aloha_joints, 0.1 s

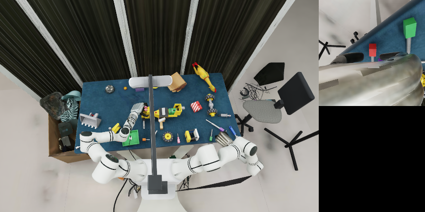R joints 15 -81 -47 -53 -86 104 -38, 224 -470 42, 33 -28 -90, 64 77 0, 31, tips -6 89 124, -20 116 148, -18 82 83, -33 77 73, -53 77 67. L joints -42 -98 -32 -98 25 49 47, 440 58 100, 2 -69 -72, 100 2 1, 45, tips -4 87 142, 13 127 162, 19 77 104, 39 77 99, 54 76 80. Camera -154 7 1356, 45 -3 -89, -6 -100 0
[-0.728, -1.709, -0.551, -1.708, 0.440, 0.863, 0.824, 0.44, -0.004, 0.087, 0.142, 0.013, 0.127, 0.162, 0.019, 0.077, 0.104, 0.039, 0.077, 0.099, 0.054, 0.076, 0.080, 0.257, -1.416, -0.825, -0.918, -1.493, 1.808, -0.666, 0.31, -0.006, 0.089, 0.124, -0.020, 0.116, 0.148, -0.018, 0.082, 0.083, -0.033, 0.077, 0.073, -0.053, 0.077, 0.067]

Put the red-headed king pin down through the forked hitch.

[-0.728, -1.709, -0.551, -1.708, 0.440, 0.863, 0.824, 0.00, -0.004, 0.087, 0.142, 0.013, 0.127, 0.162, 0.019, 0.077, 0.104, 0.039, 0.077, 0.099, 0.054, 0.076, 0.080, 0.254, -1.426, -0.823, -0.895, -1.487, 1.803, -0.654, 0.38, -0.006, 0.090, 0.124, -0.020, 0.116, 0.148, -0.018, 0.082, 0.083, -0.033, 0.077, 0.073, -0.053, 0.077, 0.067]
